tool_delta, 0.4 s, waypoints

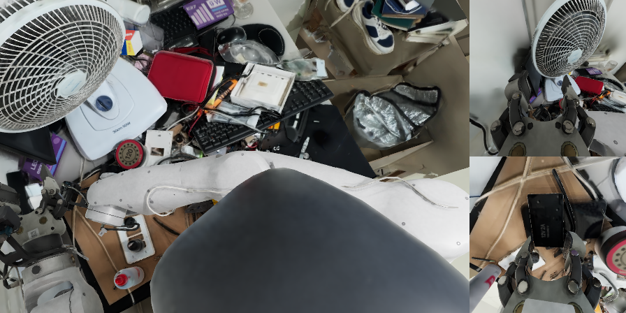R -343 971 103, -34 94 7, 23 1 97, 60. L -361 596 104, -40 4 91, 91 0 40, 60. Camera 1009, 0 97 23, 100 0 0

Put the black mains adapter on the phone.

R500500500499499499515 L500500500500500500502
